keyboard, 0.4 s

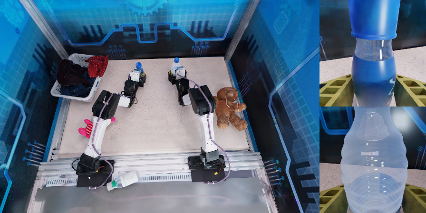R 100 893 729, -21 3 98, 98 1 21, 63. L -143 919 734, 27 3 96, 96 -1 -27, 46. Camera 978, -1 89 46, 100 1 0

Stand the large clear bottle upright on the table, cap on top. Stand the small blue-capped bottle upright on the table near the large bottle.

R> x5 L> x4
